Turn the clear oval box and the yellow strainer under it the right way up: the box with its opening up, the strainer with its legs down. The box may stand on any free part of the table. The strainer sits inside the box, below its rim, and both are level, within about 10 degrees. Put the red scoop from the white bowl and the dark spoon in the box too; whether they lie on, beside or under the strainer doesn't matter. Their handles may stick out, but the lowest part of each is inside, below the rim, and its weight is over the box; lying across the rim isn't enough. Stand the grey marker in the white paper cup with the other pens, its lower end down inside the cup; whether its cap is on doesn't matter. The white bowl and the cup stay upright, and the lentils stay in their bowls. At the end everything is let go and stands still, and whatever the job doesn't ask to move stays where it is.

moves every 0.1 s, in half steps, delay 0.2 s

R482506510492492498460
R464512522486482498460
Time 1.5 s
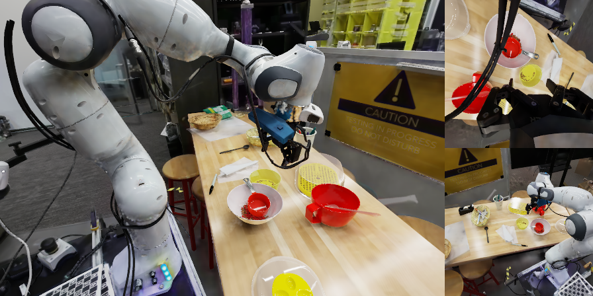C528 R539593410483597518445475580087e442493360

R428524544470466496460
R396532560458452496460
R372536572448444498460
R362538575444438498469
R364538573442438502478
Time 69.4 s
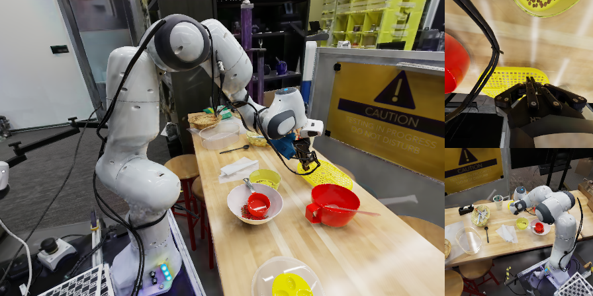C528 R581618442533594511469499595006e471500388

R410360542520518534494
R384376560528522544494
R370388574532524550494
R368396585534526554494
R370402588534526556494
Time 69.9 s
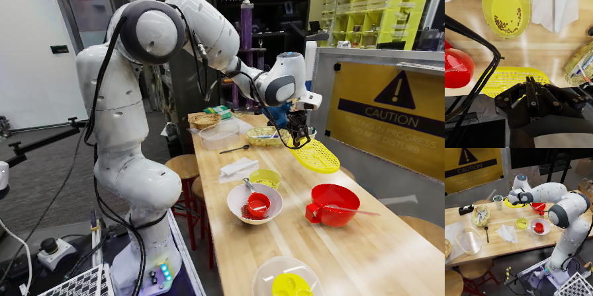C528 R565595450515596522482481596006e462495375

R376410596532528560494
R380418602530526562494
R388430610526526564494
R394438616524524566494
R400450622522524568494
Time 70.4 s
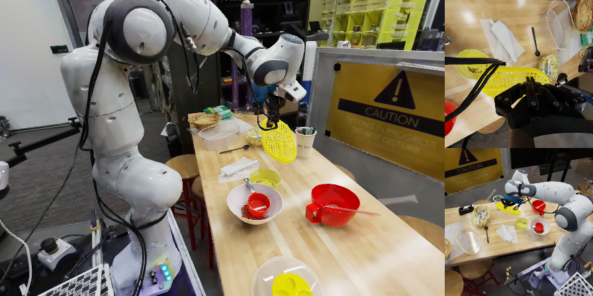C528 R541582469486589543511458590006e458494372

R410462628520522570494
R419470634518520572494
R425474638518520572494
R431474646516518572494
R435474650514514572494
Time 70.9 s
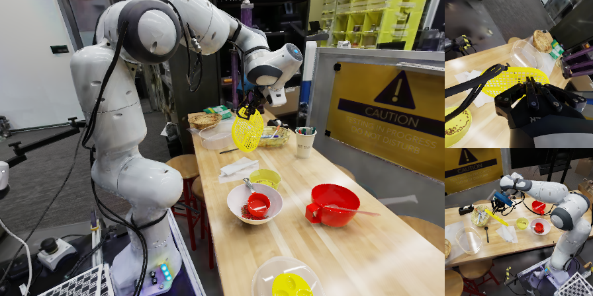C528 R521577491459568560544457579006e461495379

R443472656514510574494
R451472662512508574494
R459474668512504574494
R465476670510502574494
R473490656510498568494
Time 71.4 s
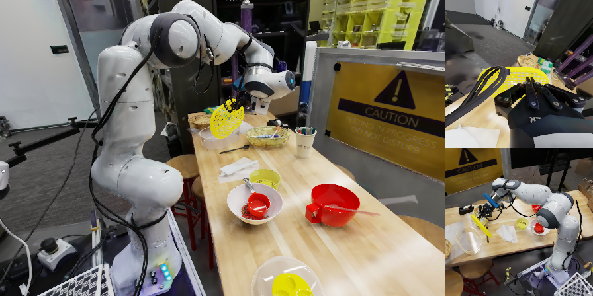C528 R507575518441537571569477569006e468502395

R481502640510498560494
R492520600508496544494
R500532566508494528494
R508522536506494516494
R510506520506494510494
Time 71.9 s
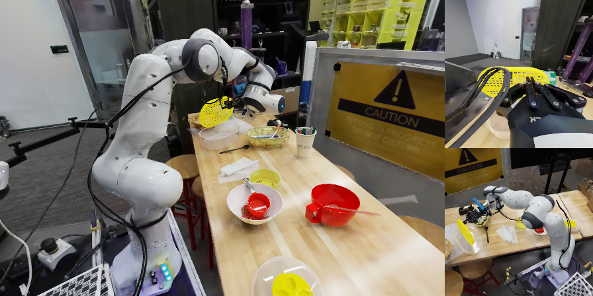C528 R501581540434513574575499566006e475514411

R510486512506494506494
R506472510508494502494
R504468510508494502494
R502468508508494502494
R502470508506494502494
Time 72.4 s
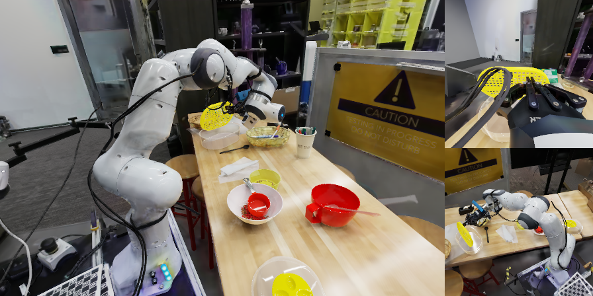C528 R502586542434512574575502567006e478518415

R502472506506494502494
R502478506504496502494
R502488504
R500496504
hold
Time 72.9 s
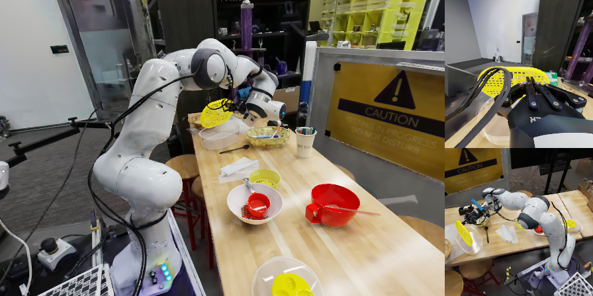C528 R503582543432509573573500568006e478519415

hold
hold
hold
hold
hold
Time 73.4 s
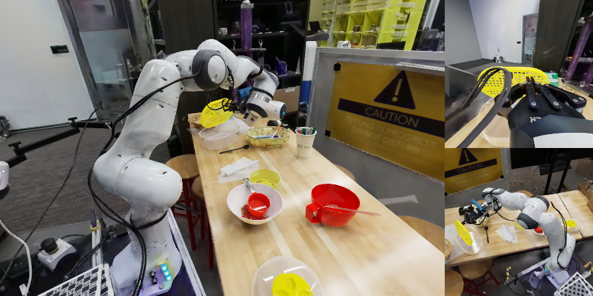C528 R502583543432509573573501569006e479520416

R502524498
R502548498
R502574498
R502590500504502500494
R502588502506502498494
R500582502506500496494
R502568500504500494494
R506556498504500494494
